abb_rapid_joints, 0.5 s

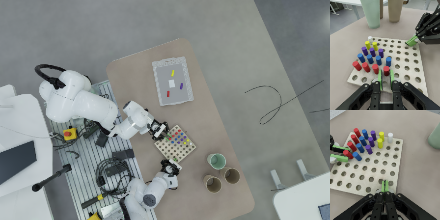R joints 17 1 16 -166 2 205 -1, 421 -151 30, 55 34 -76, 53 -85 0, 0. L joints -73 12 31 -138 -149 148 156, 435 -7 29, 47 -73 -50, -84 -54 0, 20. Camera 406 -19 1437, 5 13 -99, 94 -35 0
T_ROB_R: MoveAbsJ [17.0,0.7,15.8,-165.8,2.2,205.2,-0.5], vmax, fine, tool0;
T_ROB_R: g_MoveTo 0.1;
T_ROB_L: MoveAbsJ [-73.3,11.6,31.1,-138.0,-148.9,148.3,156.4], vmax, fine, tool0;
T_ROB_L: g_MoveTo 20.2;

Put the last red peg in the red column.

T_ROB_R: MoveAbsJ [17.0,0.8,15.8,-166.0,2.0,205.0,-0.4], vmax, fine, tool0;
T_ROB_L: MoveAbsJ [-70.5,1.6,31.0,-140.8,-116.9,155.8,133.9], vmax, fine, tool0;
T_ROB_L: g_MoveTo 28.0;
